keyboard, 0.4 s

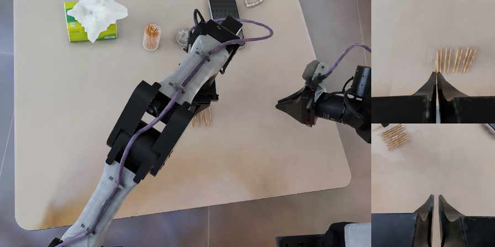R 380 782 366, -78 48 41, 47 1 88, 7. L 169 832 354, -1 100 -2, 100 1 5, 1. Camera 859, 17 92 35, 98 -18 0

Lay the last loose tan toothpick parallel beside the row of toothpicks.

R> x1 L> f1 x1
